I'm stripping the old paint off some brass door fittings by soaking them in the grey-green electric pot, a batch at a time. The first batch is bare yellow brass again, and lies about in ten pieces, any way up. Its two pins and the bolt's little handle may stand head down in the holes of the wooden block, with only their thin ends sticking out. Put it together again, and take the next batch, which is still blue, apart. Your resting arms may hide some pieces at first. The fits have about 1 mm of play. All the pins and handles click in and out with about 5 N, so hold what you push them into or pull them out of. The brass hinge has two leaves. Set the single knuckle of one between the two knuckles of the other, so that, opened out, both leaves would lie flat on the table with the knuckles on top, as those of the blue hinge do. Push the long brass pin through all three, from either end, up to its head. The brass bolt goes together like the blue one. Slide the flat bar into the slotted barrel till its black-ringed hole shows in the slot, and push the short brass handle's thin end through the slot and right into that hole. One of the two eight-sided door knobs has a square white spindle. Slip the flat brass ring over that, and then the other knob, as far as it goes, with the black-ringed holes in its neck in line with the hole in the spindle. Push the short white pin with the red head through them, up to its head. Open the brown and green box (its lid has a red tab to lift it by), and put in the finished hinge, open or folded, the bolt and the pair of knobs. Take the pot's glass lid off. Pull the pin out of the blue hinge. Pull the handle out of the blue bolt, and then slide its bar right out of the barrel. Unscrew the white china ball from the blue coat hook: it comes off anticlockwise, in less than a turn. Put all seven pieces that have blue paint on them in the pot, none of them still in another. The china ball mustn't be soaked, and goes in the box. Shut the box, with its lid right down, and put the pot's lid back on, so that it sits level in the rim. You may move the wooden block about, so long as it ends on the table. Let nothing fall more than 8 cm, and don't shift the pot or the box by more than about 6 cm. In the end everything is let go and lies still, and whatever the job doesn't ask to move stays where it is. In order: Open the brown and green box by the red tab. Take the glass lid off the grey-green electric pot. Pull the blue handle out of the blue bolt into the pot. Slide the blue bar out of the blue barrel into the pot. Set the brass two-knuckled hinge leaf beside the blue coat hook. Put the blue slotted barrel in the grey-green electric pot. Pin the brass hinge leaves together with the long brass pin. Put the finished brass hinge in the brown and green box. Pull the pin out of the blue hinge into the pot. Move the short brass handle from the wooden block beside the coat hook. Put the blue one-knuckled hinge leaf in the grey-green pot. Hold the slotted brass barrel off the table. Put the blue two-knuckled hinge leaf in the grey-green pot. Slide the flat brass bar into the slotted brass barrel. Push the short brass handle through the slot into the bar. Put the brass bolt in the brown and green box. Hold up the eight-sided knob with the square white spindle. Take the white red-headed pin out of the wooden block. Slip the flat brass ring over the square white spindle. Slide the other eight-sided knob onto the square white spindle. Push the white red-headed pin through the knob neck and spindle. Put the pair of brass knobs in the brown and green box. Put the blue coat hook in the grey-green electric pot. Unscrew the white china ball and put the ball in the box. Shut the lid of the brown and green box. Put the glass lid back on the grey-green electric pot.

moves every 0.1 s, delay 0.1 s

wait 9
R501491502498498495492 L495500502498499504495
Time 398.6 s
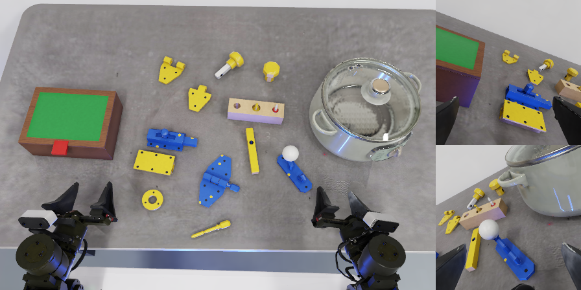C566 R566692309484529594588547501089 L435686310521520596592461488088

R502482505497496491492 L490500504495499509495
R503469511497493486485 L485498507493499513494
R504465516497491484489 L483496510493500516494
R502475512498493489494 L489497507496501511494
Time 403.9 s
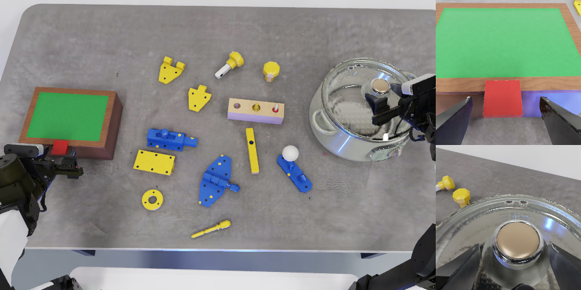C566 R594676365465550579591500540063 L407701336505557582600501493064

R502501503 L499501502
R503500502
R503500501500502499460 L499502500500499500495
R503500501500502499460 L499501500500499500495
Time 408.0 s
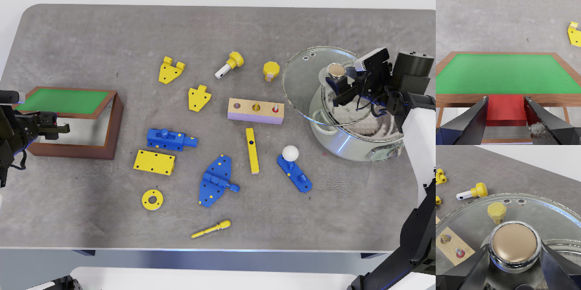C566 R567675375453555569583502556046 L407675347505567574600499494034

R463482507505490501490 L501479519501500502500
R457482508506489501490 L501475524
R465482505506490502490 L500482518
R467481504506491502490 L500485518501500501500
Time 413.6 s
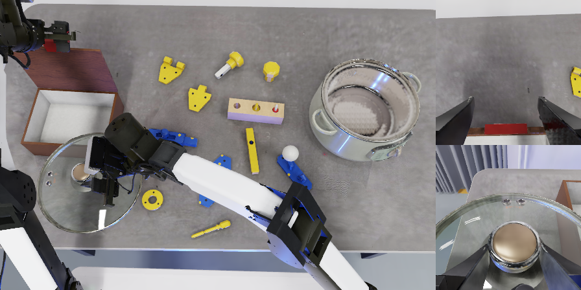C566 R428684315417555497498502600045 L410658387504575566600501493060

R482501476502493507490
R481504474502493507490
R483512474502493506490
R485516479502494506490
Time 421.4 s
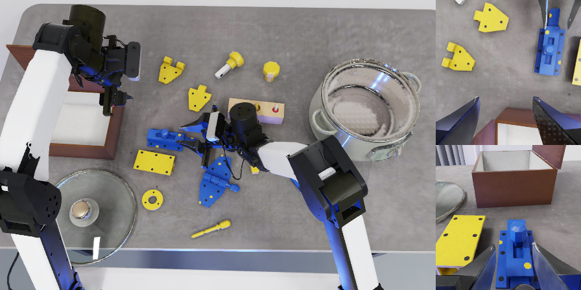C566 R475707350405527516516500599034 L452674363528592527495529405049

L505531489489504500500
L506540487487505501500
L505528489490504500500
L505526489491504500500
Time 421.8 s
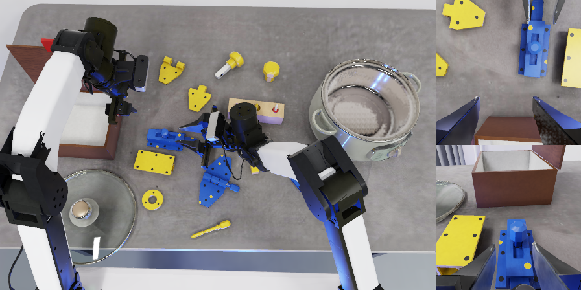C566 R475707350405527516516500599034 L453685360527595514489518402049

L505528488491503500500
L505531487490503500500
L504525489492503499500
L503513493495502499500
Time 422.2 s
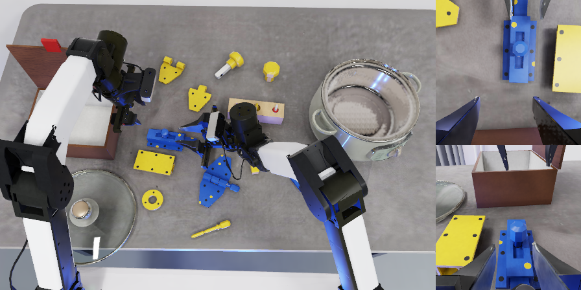C566 R475707350405527516516500599034 L454694357526597505486509401049

L504511494496501498500
L505511494497501498500
L505513493497501498500
L505511494497501499500
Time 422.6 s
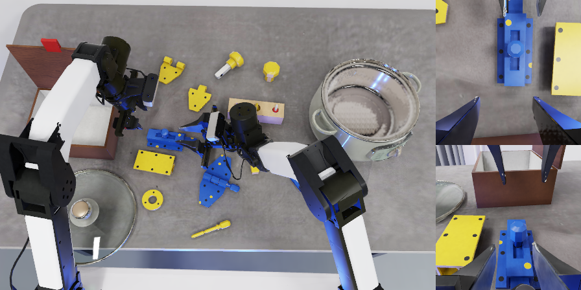C566 R475707350405527516516500599034 L454700356525597501484506401049

L504510494497501499500
L504509494497500499500
L503509494497500499500
L503509494497500499500
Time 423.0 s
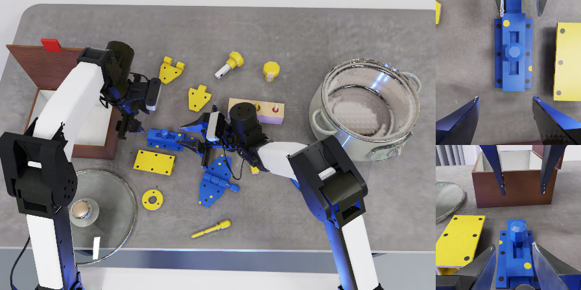C566 R475707350405527516516500599034 L455703356525597501483505402049

L502507495497500499500
L502504495497500499500
L502502495497500499500
L501501495
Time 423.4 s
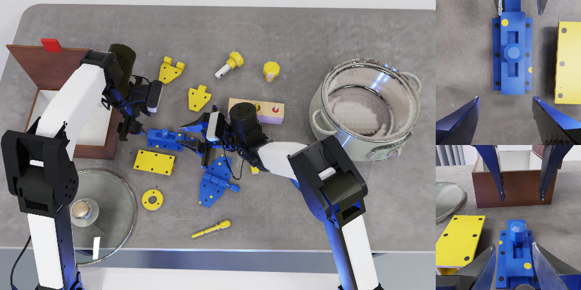C566 R475707350405527516516500599034 L455705356525597500483504402049

L502500495
L501500496
L502500496
L501500498
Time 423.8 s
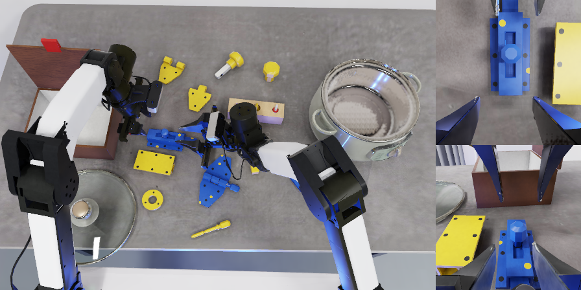C566 R475707350405527516516500599034 L455705355525597498483503402049

hold
hold
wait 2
L502511499500500500495
L503519498499500500495
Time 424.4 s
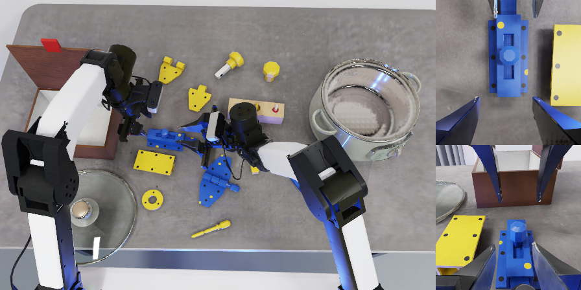C566 R475707350405527516516500599034 L456706355526597498483502402048

L504522498
L504518500
L502510501
L503508501
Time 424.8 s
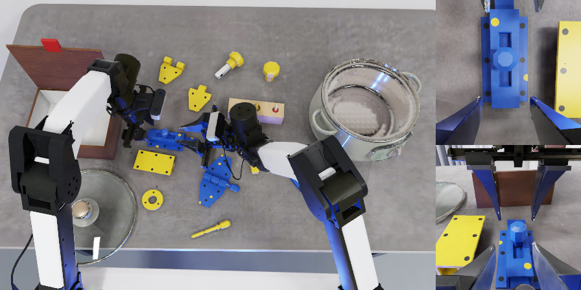C566 R475707350405527516516500599034 L457712354526596496482501402045

L503508500
L503510500
L502507500
L502506501
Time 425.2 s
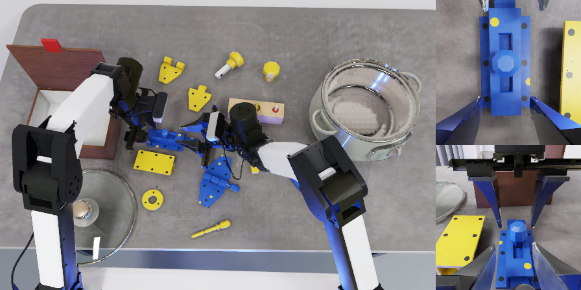C566 R475707350405527516516500599034 L457715354526596497482501402045

L502506500
L503508500
L503508500
L502505500
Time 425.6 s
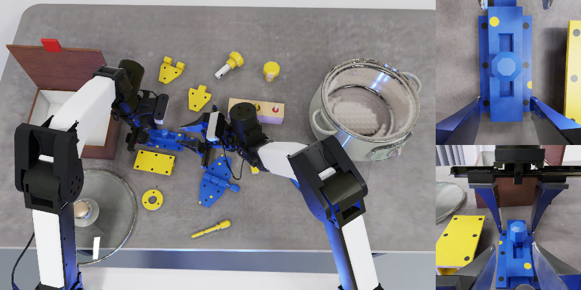C566 R475707350405527516516500599034 L458717354526596497482501402045

L500502500
L500501500500499500460
L500501500500499500460
L500501501500499500470
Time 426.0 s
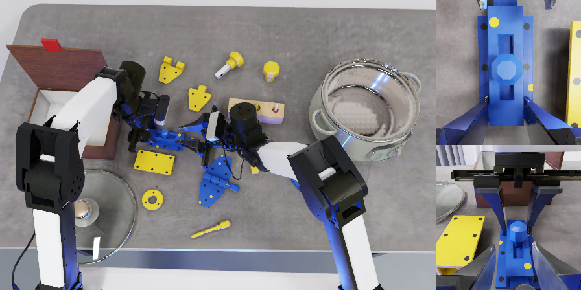C566 R475707350405527516516500599034 L458718353526596497482501402029

L500501501500500500473
L500501500500500500473
L500501500500500500473
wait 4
R488506505
R476511510
R477513507
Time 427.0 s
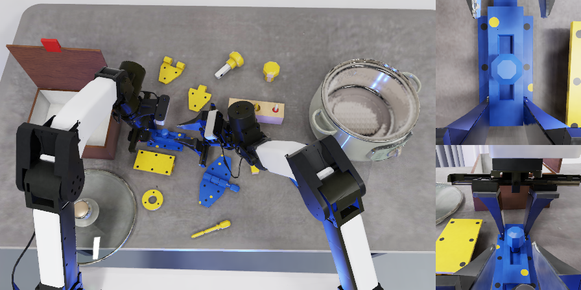C566 R474707351405526516516499599034 L458718353526596497482501402028

R485513502
R489509503
R488509503
R492508500
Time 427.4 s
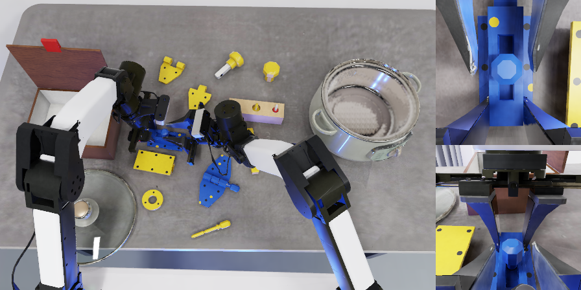C566 R466709353405526516516499599034 L458718353526596497482501402028

R498507499
R501506500499501499466
R501506500499501499466
R501506500499500499480
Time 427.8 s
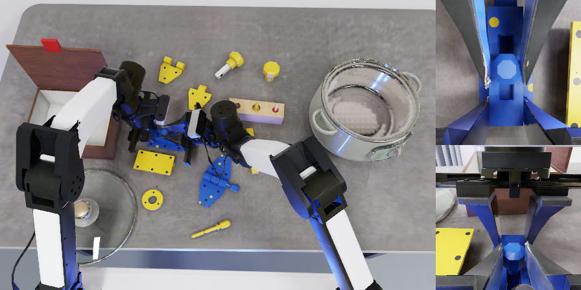C566 R464710353405526516516499599020 L458718353526596497482501402028

R501506500499500499482
R501505500499500499482
R501505500499500499482
R501500500
R501494501501500499490
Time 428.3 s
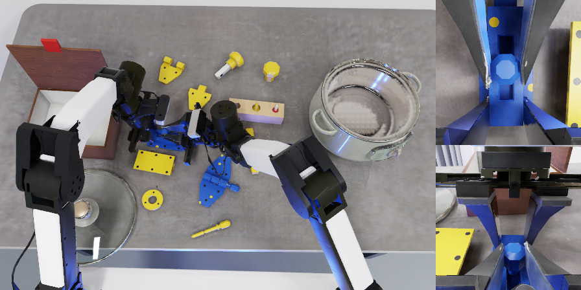C566 R464710353405526516516499599019 L458718353526596497482501402028

R502489501
R502485502503500500490
R501481502504499501490
R501478503505499502490
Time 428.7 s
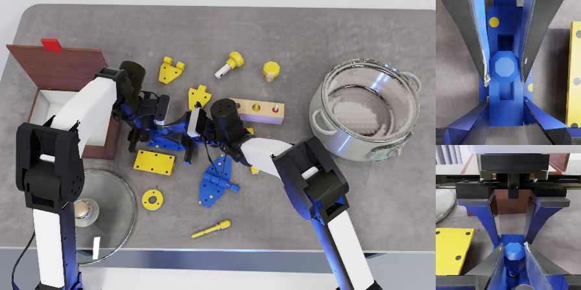C566 R464709353405528516517499599019 L458718353526596497482501402028

R500475502505499502490
R499472502505499503490
R498471502506499504490
R497469502506498505490 L498500501
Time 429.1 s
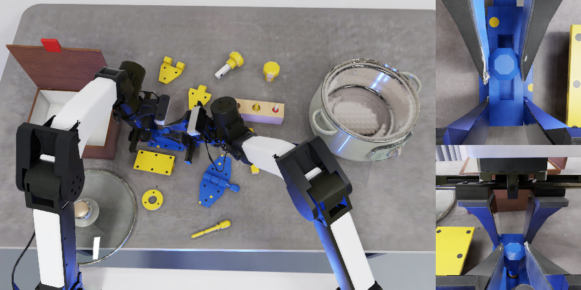C566 R465707353406530516517499599019 L459718353528596496483501402028

R498478502505499504490 L498500501
R499488500502499502490
R499490500
R499491500
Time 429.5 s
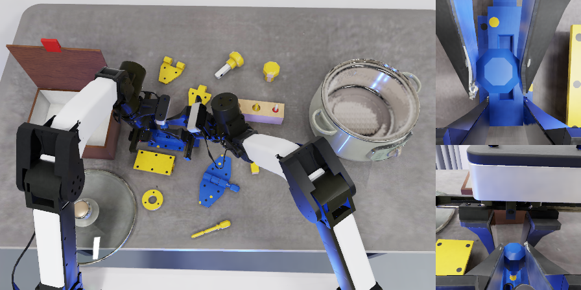C566 R465703354405527517516496599019 L459718353527596496482501402028

R499490500
R499490500
R499492500
R500495500
R500497500
R500498500
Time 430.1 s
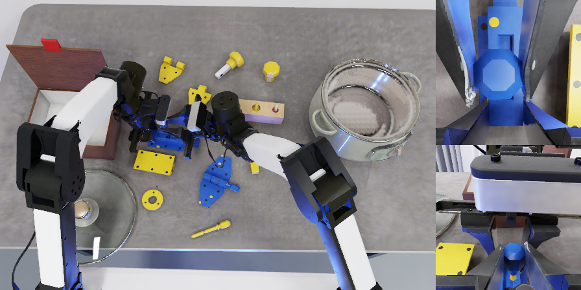C566 R465701354405526516516496599019 L459718353527596496482501402028

hold
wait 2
R510498500
R519495499
R527492507500502498490
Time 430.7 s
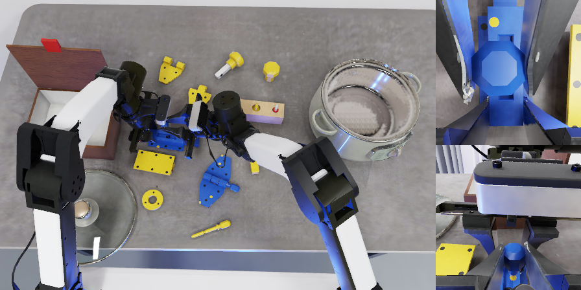C566 R465700354405526516516495599019 L459718353527596496482501402028

R530491515499504496490
R528493523497507495490
R523494526496508494490
R520493528496508494490
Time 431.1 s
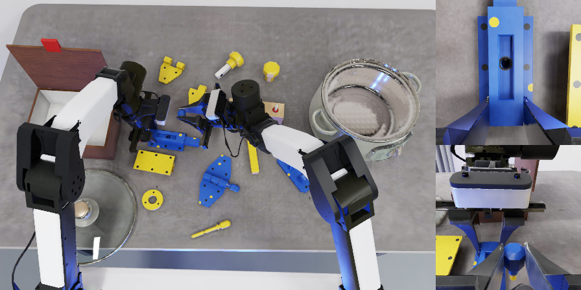C566 R476696359406528521521496598019 L459718353527596496482501402028

R522491529496509493490
R524491529496509493490
R525491529496510492490
R516495519497507494490
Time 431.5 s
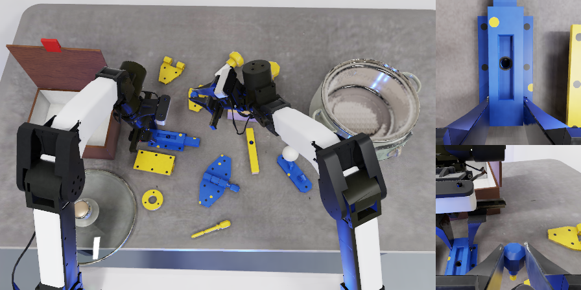C566 R485691371412536530532499595019 L459718353527596496482501402028

R518494517497507494490
R523492518496507494490
R529488524496509493490
R522493517497507494490
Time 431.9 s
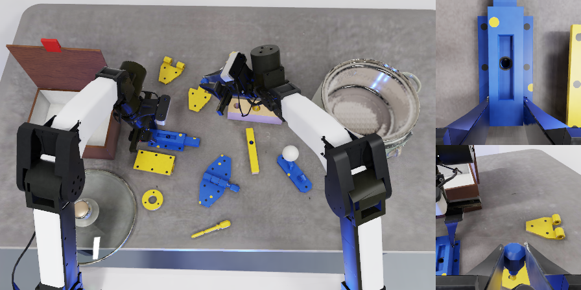C566 R492687379417543536540500592019 L459718353527596496482501402028

R522494513496507494490
R525492511495507493490
R533487515495509492490
R525492511497507494490
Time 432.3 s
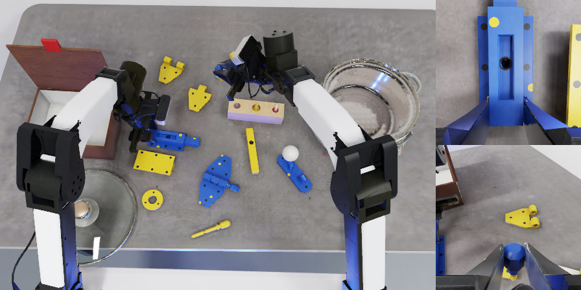C566 R501682384424550541548501588019 L459718353527596496482501402028

R525493507496506494490
R527491505495506494490
R535487508495508493490
R527493506496506494490
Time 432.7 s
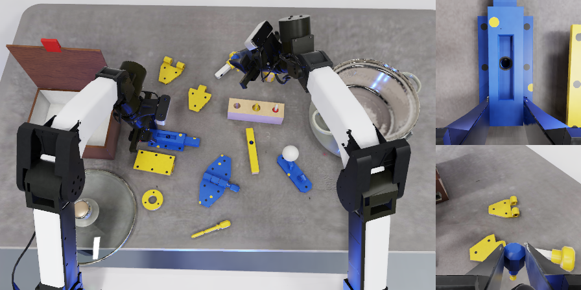C566 R511677388431557545555501583019 L459718353527596496482501402028

R526493502496506494490
R528493498494506493490
R537490499494508492490
R527493500496506495490
